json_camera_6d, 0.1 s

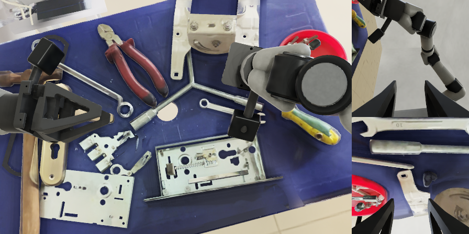R 133 -84 653, 8 -15 99, -97 -24 4, 41. L -108 -3 514, 99 2 -16, -15 -27 -95, 34. Camera 674, -6 -27 -96
{"right": {"position": [0.133, -0.084, 0.653], "rotation": [-0.236, 0.958, 0.163, -0.969, -0.245, 0.037], "gripper": 0.041}, "left": {"position": [-0.108, -0.003, 0.514], "rotation": [0.064, -0.963, 0.261, -0.151, -0.268, -0.952], "gripper": 0.034}}

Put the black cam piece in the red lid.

{"right": {"position": [0.116, -0.083, 0.649], "rotation": [-0.160, 0.974, 0.161, -0.984, -0.171, 0.059], "gripper": 0.042}, "left": {"position": [-0.108, -0.005, 0.512], "rotation": [0.065, -0.963, 0.263, -0.143, -0.270, -0.952], "gripper": 0.035}}
